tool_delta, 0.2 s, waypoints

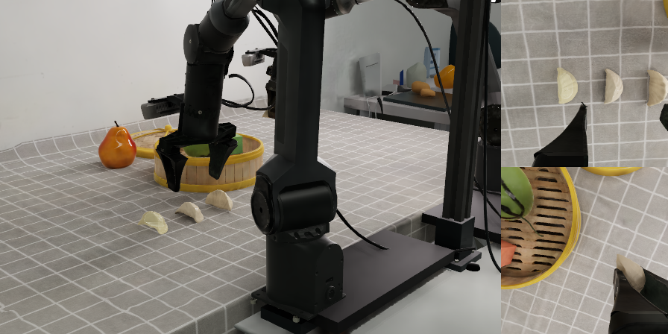R 54 294 1414, -23 97 9, 38 1 93, 17. L -91 325 1039, -13 98 16, 72 -2 69, 80. Camera 401, 0 28 96, 100 0 0

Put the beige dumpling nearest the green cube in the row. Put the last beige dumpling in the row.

R490471498500498501483 L479493447495497500520
